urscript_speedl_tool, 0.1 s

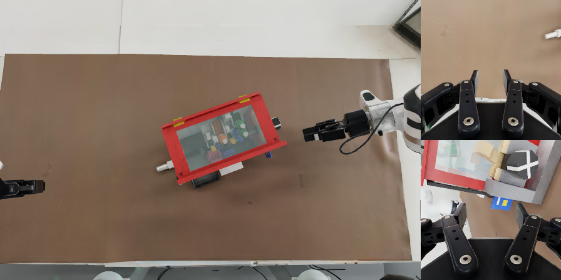R 312 706 120, -89 42 -17, 33 85 41, 65. L -399 546 -31, -1 100 0, 100 1 7, 40. Camera 890, 2 99 14, 100 -2 0

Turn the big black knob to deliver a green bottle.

speedl(in_tool([0.047, 0.158, 0.057, 0.92, 0.14, -0.32]), a=5) # right
rq_move(64) # right
speedl(in_tool([0.000, 0.000, 0.000, 0.00, 0.00, 0.00]), a=5) # left
rq_move(139) # left
